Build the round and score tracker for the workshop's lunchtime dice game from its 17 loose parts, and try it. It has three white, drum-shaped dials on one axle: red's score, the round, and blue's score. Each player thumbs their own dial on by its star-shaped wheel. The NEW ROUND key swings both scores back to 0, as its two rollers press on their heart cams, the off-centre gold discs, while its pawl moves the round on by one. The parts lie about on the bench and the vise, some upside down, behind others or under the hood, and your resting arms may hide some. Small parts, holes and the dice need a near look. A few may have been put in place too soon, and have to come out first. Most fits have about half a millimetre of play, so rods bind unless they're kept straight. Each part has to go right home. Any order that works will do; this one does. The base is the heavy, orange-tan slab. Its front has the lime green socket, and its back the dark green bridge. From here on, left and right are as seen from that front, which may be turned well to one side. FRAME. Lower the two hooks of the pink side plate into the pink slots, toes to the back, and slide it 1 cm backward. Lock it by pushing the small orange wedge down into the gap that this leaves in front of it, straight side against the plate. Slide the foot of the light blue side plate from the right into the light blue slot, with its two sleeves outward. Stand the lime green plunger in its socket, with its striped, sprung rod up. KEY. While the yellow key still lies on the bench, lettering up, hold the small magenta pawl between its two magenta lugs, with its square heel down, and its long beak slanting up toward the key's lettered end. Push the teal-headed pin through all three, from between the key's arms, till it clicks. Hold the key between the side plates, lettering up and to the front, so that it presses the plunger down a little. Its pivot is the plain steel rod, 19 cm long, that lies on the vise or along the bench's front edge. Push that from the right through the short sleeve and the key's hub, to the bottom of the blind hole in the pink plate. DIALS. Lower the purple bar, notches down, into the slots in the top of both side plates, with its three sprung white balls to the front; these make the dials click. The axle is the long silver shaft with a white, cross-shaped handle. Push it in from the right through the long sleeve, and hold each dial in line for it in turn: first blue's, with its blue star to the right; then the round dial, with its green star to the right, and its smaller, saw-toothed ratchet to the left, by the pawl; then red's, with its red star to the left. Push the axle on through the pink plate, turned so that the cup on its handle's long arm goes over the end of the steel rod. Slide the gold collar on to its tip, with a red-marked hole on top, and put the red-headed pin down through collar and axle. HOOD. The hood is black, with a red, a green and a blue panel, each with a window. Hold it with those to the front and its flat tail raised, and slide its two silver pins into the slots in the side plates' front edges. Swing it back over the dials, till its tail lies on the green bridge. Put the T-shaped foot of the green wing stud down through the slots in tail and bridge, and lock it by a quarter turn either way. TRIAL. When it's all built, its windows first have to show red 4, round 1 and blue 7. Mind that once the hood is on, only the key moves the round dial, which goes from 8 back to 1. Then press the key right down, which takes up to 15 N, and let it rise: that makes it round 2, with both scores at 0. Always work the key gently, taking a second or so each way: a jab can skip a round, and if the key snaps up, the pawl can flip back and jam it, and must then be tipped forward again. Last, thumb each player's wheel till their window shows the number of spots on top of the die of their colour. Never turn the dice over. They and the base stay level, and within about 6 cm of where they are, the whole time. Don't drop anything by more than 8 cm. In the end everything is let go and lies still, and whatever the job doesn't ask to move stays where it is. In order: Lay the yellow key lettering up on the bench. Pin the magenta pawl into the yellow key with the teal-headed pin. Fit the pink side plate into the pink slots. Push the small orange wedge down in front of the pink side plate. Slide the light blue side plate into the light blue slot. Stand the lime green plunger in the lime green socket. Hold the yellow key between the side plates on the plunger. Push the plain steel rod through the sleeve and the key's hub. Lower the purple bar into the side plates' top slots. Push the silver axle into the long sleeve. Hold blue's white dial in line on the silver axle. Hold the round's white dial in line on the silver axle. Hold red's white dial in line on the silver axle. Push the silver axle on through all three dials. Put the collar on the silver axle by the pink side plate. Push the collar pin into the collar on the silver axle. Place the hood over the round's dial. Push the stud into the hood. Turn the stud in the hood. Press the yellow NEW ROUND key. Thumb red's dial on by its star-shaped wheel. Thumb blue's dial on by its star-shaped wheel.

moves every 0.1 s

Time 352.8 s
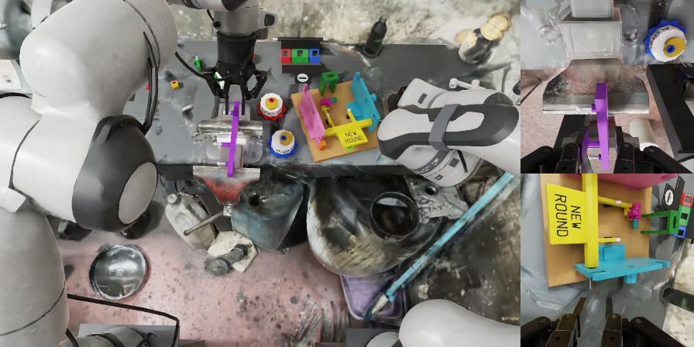C567 R586704374487584553478445581024e598573263 L486683360497587451600500493033e445592289

L499513493
L499511493
L499509494
L499507494
L499507493
